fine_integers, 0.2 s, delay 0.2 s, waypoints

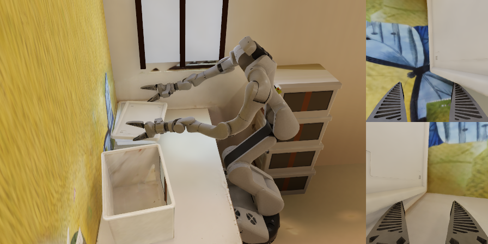R 599 -588 162, 95 -10 -28, 28 -1 96, 118. L 688 -120 164, 92 -27 -27, -26 9 -96, 119. Camera 524 1571 1377, -8 -82 -56, -99 10 0
59898,-58822,16161,14629,13387,9789,11835,68815,-11968,16415,-12181,16496,-12353,11862

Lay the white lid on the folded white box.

60285,-57170,15860,14545,13516,10163,11858,68132,-13655,15939,-12110,16779,-12605,11844
